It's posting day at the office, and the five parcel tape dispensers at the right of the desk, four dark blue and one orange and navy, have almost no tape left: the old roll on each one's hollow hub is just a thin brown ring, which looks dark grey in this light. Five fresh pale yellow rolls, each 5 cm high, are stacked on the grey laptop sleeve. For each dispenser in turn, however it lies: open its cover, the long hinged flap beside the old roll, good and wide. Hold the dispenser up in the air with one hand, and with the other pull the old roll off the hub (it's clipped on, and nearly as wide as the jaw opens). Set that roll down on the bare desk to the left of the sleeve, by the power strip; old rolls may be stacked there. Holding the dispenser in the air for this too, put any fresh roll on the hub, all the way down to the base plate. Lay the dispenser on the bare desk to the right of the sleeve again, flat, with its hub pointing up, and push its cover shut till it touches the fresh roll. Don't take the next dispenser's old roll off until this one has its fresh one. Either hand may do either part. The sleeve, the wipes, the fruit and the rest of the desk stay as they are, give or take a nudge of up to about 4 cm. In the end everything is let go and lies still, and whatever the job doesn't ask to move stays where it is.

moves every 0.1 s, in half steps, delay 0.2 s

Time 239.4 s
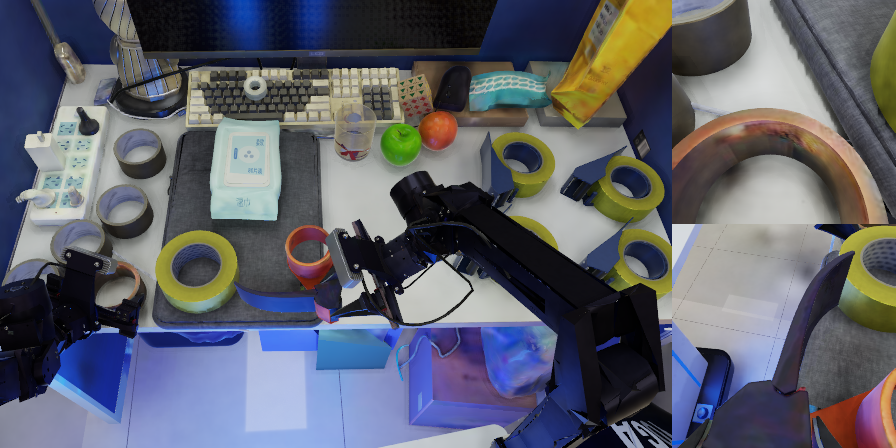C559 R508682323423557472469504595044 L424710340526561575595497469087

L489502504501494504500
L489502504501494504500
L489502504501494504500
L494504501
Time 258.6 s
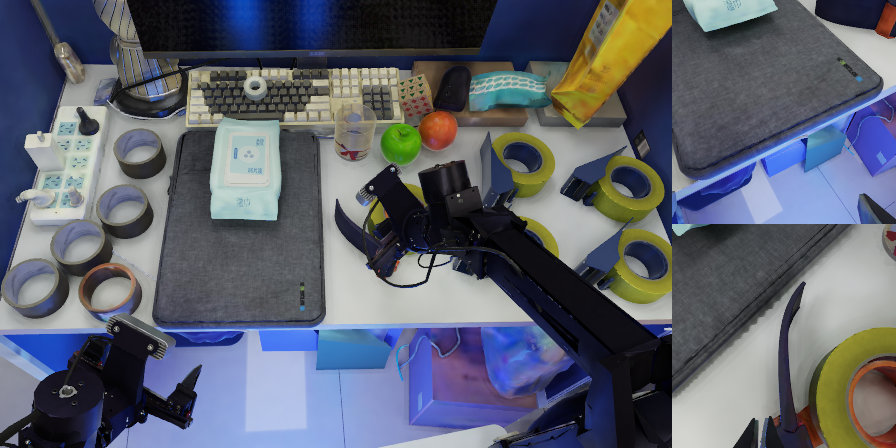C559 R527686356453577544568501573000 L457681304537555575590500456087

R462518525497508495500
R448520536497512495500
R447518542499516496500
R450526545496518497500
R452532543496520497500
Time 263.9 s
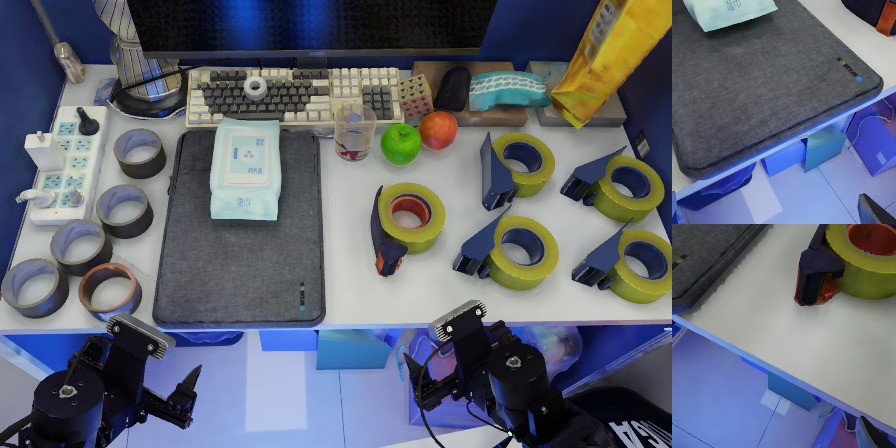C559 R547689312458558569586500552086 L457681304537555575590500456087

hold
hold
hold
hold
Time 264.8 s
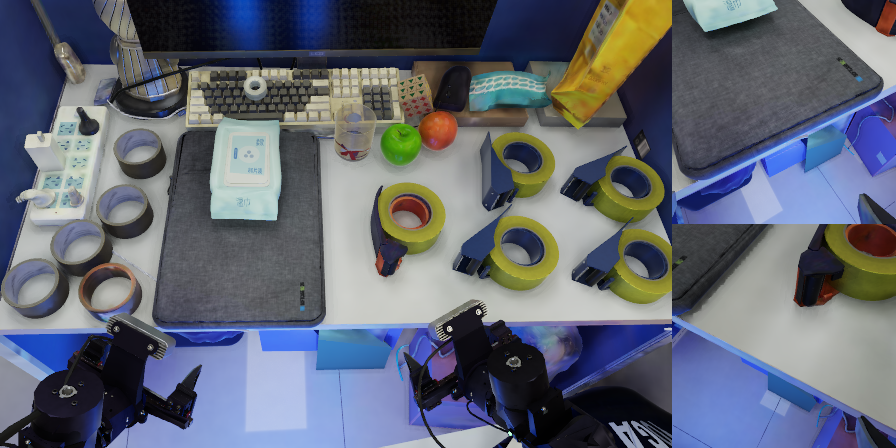C559 R547689312458558570586500551086 L457681304537555575590500456087

done
